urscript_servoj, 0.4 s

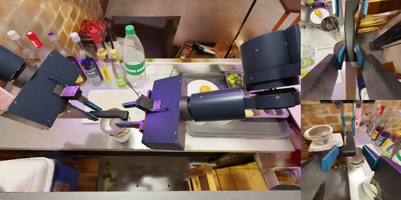R joints 53 107 113 106 -74 -45 36, 323 74 281, 16 87 -47, 98 -18 0, 51. L joints -89 100 100 -135 -47 -69 -44, 334 158 272, -8 -57 -82, -99 14 1, 22. Torso joints 557. Base. Head 0 57. Camera 153 3 618, 54 1 -84, -1 -100 -1
servoj([0.9193, 1.8621, 1.9719, 1.8583, -1.2952, -0.7780, 0.6305]) # right
rq_move(114) # right
servoj([-1.5460, 1.7389, 1.7503, -2.3494, -0.8164, -1.1970, -0.7711]) # left
rq_move(195) # left
set_torso([0.557])
set_base([0.000, 0.000, 0.0000])
set_head([-0.0005, 1.0007])

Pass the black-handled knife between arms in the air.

servoj([0.9102, 1.8776, 1.9745, 1.8460, -1.2815, -0.7765, 0.6274]) # right
rq_move(117) # right
rq_move(255) # left
set_base([0.000, 0.000, 0.0003])
set_head([-0.0006, 0.9994])
